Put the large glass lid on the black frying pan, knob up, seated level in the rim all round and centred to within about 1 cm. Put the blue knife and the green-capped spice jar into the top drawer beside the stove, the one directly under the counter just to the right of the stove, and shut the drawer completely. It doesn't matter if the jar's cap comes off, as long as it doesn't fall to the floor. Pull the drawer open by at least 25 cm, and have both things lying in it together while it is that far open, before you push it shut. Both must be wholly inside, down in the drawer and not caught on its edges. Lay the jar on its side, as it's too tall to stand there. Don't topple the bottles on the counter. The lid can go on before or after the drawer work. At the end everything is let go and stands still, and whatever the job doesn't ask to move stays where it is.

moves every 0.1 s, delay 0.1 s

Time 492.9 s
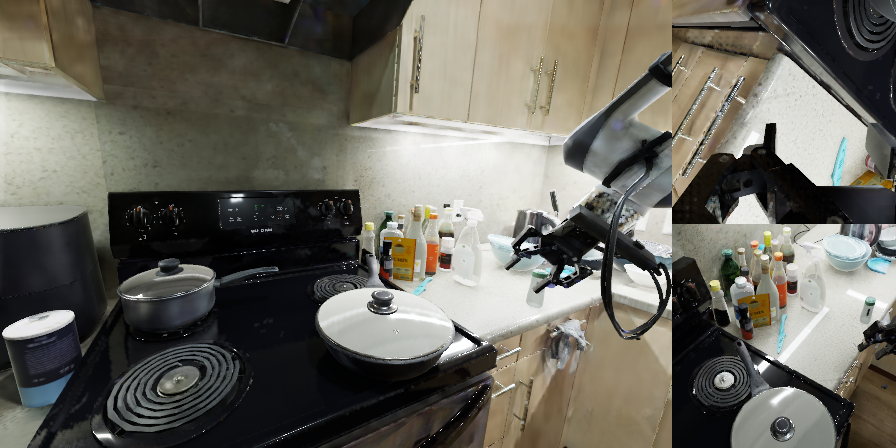C511 R605560392448581527428441537066e626440279

R541518512503505511500
R536516511502504508500
R534522514503504508500
R531528515503505509500
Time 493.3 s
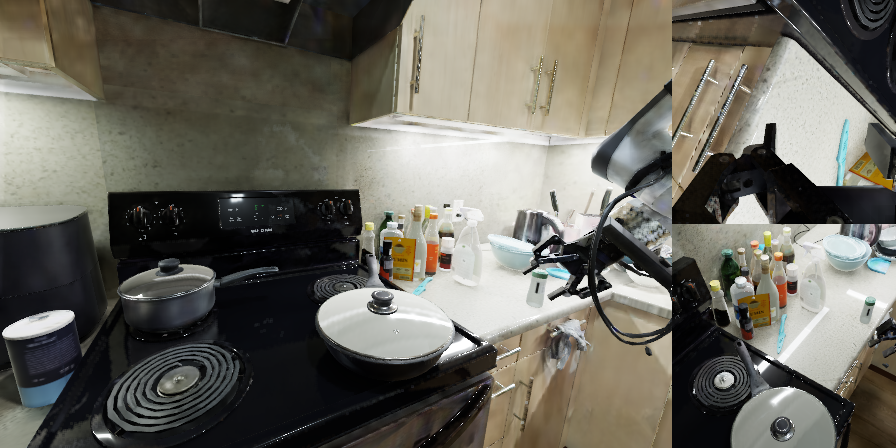C511 R615563393441574532436433538066e627442284

R532535516504506511500
R528532513503504508500
R525538513503504508500
R520541514503504508500
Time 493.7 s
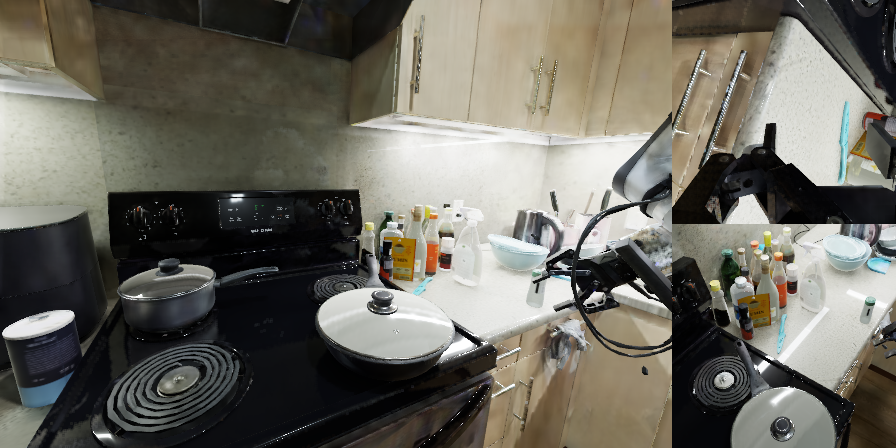C511 R622571396435565539447424538066e627445295

R518547514503505510500
R515540511502504507500
R512544510501503507469
R507546511501503507469
